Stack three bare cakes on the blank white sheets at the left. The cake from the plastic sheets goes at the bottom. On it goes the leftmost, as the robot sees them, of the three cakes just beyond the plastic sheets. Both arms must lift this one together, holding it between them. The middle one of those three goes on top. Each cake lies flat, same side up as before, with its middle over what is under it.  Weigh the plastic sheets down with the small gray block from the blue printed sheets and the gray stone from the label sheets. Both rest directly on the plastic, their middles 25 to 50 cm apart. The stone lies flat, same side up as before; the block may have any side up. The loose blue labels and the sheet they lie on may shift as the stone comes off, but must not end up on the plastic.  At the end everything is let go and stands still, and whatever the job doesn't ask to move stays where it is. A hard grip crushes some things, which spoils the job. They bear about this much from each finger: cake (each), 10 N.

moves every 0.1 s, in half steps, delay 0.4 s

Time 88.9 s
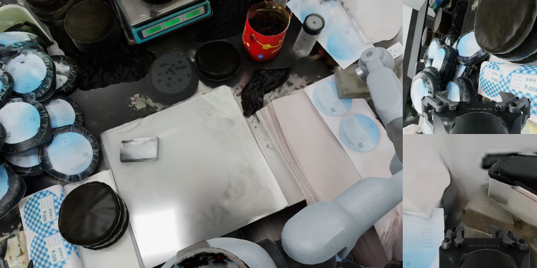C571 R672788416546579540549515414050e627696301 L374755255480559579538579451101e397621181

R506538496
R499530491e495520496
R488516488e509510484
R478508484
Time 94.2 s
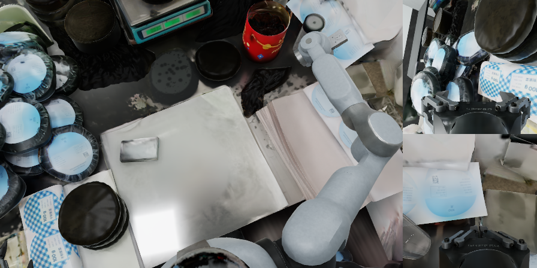C571 R630789418554581525541501409002e611707314 L374755255480559579538579451101e397621181

R510530491
R509518484
R508510477
R508502475
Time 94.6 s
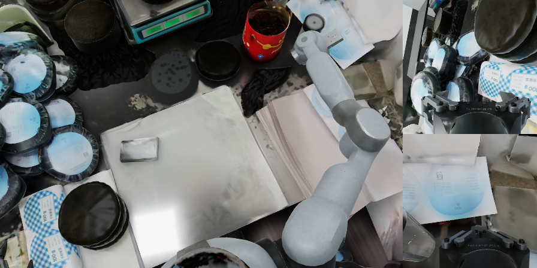C571 R630796422554581525540501408000e606710317 L374755255480559579538579451101e397621181

R511504470
R512506466
R515506465
R515508470
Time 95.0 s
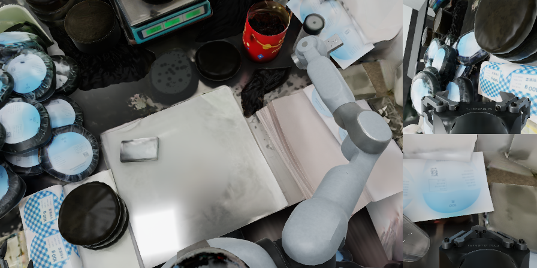C571 R631797419554580525540502409000e608711316 L374755255480559579538579451101e397621181

R515510470
R515512476
R515512480
R508504492494504498500
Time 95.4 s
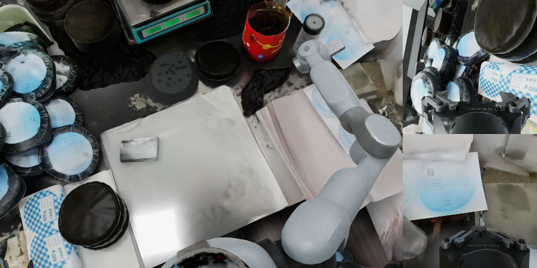C571 R631796416553580527541503409000e612710313 L374755255480559579538579451101e397621181

R498498504
R495484507
R492470508
R497462501502498501514
